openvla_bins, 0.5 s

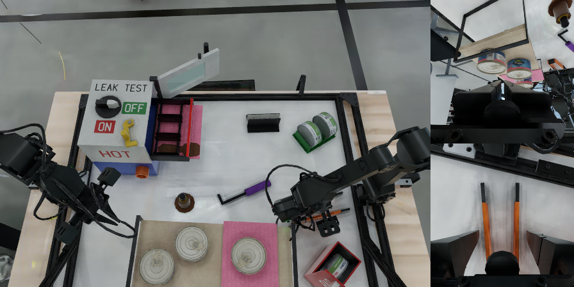R 327 194 1021, 39 31 87, 24 87 -42, 70. L -232 178 767, 61 63 48, 49 -78 40, 0. Camera 1034, -1 -43 -90

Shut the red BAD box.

114 135 36 92 97 141 97 128 128 128 128 128 128 0
